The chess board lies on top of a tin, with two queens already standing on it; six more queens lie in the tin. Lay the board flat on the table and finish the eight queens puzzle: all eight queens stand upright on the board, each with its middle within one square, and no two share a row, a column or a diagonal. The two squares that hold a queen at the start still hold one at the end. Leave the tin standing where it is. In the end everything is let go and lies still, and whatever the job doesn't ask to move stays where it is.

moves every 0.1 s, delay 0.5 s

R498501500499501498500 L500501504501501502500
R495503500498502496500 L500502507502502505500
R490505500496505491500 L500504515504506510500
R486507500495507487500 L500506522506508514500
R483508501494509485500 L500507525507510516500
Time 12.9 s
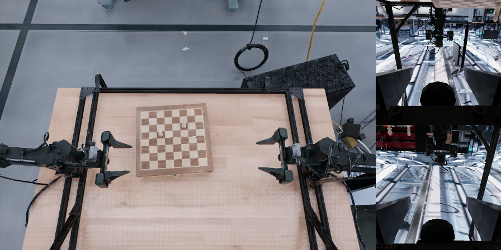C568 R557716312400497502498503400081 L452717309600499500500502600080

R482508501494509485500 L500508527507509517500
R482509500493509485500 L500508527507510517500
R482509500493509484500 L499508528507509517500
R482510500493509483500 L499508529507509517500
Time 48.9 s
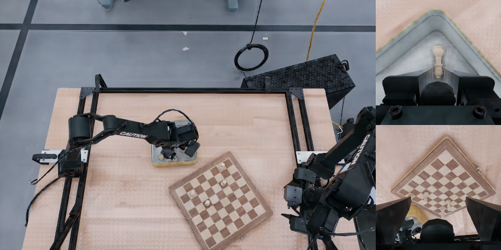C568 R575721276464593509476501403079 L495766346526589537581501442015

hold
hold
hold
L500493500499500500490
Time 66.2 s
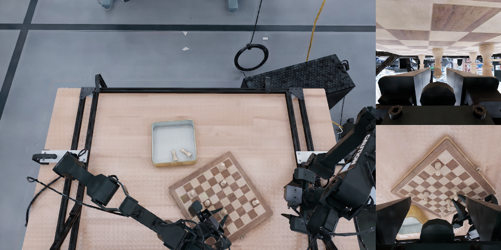C568 R575721276464593509476501403079 L532753271572538557438500578024

L484500527482488499500
L483503528483488499500
L483503528483488499500
L483503528483488499500
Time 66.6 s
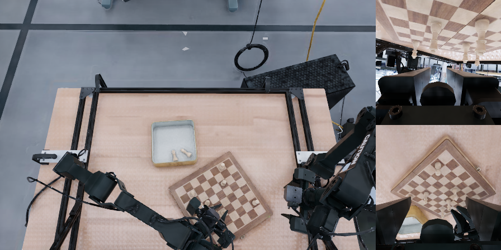C568 R575721276464593509476501403079 L530744274565549558428513569024

L483503528482488499500
L483503527482488500500
L483503527482488499500
L483503527483488499500
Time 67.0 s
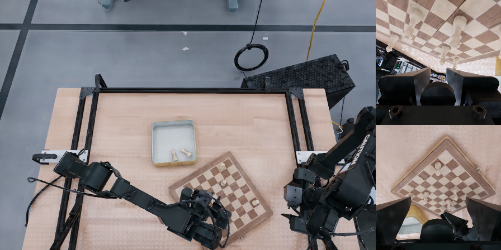C568 R575721276464593509476501403079 L523744284555562556418528550024

L483503527483488499500
L483503527483488499500
L483503527483488499500
L483503527483488499500
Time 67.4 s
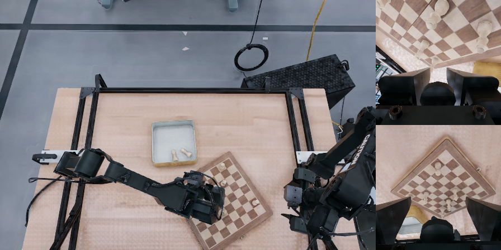C568 R575721276464593509476501403079 L517746295546575548411538526024

L484502527482488499500
L483503528482488500500
L484502528483488499500
L484503526483488499500
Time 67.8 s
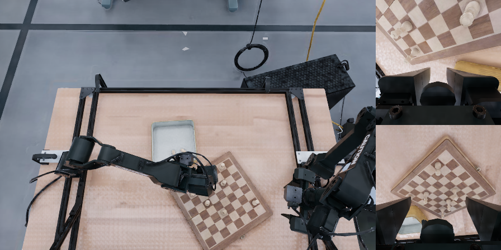C568 R575721276464593509476501403079 L510747306539585536409541501024

L484502525483488499500
L486503522483488499500
L488505520483488499500
L492507515483488499500
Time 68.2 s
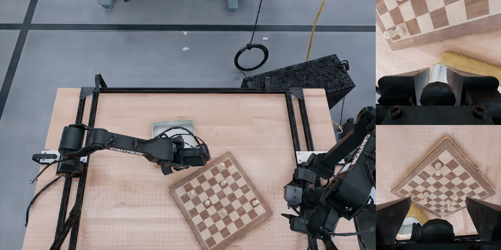C568 R575721276464593509476501403079 L503748318534592521411538476024

L494508511482488499500
L497510506483489499500
L498512503484489500500
L500510501487490500500
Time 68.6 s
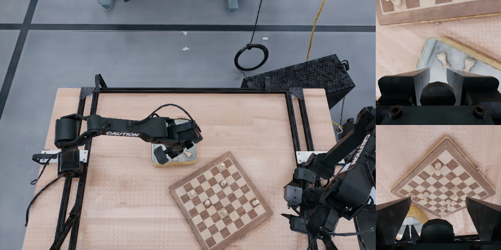C568 R575721276464593509476501403079 L497750328532595505417530452024

L501509500489491499500
L501507500491494499500
L500506500493495500500
L500504500494496500500
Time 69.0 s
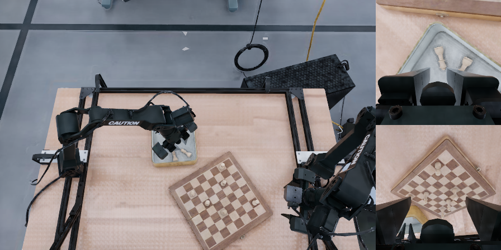C568 R575721276464593509476501403079 L494754332533594488427517434024

L500504499494496500500
L501504500496497499500
L501504500497497500500
L501503501497497500500
